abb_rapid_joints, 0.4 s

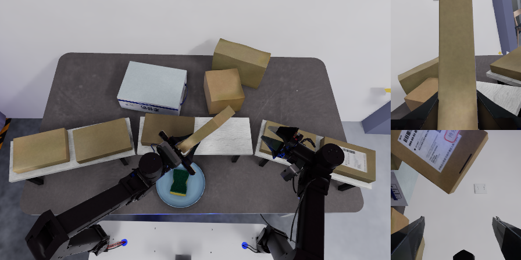R joints -24 65 47 19 -79 -91, 317 -260 321, 58 82 0, 0 0 100, 74. L joints -47 80 47 31 1 18, 311 -29 273, 67 -74 -4, -72 -63 -29, 31. Camera -13 0 1041, 42 -4 -91, 0 -100 4
T_ROB_R: MoveAbsJ [-23.5,65.1,46.5,18.9,-78.5,-91.5], vmax, fine, tool0;
T_ROB_R: g_MoveTo 74.2;
T_ROB_L: MoveAbsJ [-47.2,80.1,47.2,31.3,0.9,17.7], vmax, fine, tool0;
T_ROB_L: g_MoveTo 31.1;

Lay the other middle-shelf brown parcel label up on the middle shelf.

T_ROB_R: MoveAbsJ [-0.8,61.5,38.1,21.5,-75.3,-93.9], vmax, fine, tool0;
T_ROB_R: g_MoveTo 73.6;
T_ROB_L: MoveAbsJ [-32.9,68.3,41.5,26.1,28.2,-39.4], vmax, fine, tool0;
T_ROB_L: g_MoveTo 19.9;
